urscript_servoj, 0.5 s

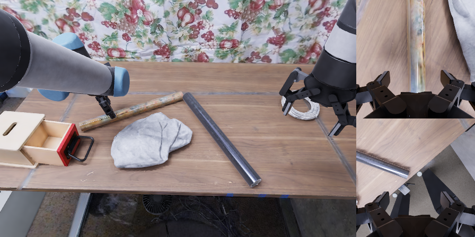R joints -204 -116 116 -89 -91 18, 327 -252 295, -4 0 -100, -67 -75 3, 85. L joints -185 -65 107 -139 -100 57, 604 286 59, 10 -18 -98, -89 -45 -1, 85. Camera 18 19 621, 69 1 -72, 1 -100 0
servoj([-3.5600, -2.0174, 2.0317, -1.5488, -1.5851, 0.3093]) # right
rq_move(0) # right
servoj([-3.2325, -1.1317, 1.8694, -2.4237, -1.7453, 0.9988]) # left
rq_move(0) # left

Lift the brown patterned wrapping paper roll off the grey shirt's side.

servoj([-3.2462, -1.0712, 1.8891, -2.5046, -1.7429, 0.9857]) # left
